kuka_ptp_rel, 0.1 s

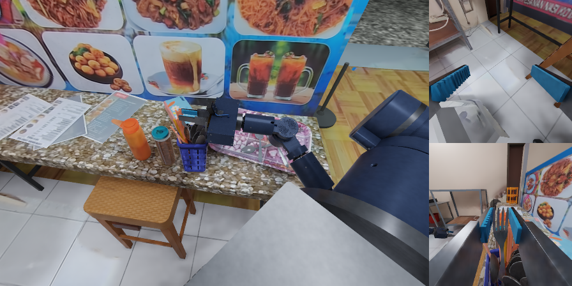R joints 101 -92 101 100 -109 52 -63, 540 -298 266, 79 62 3, 62 -79 -3, 23. L joints -81 -95 98 -77 28 22 -25, 579 421 -158, 75 1 -66, -1 -100 -3, 91. Torso joints 556. Base. Head -42 50. Camera 133 -55 682, 48 -43 -76, -67 -74 -1

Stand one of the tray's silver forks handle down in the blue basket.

R: PTP_REL {A1 -0.21, A2 -0.31, A3 0.39, A4 -0.79, A5 0.81, A6 0.00, A7 -1.26}
R: GRIP(0.0)
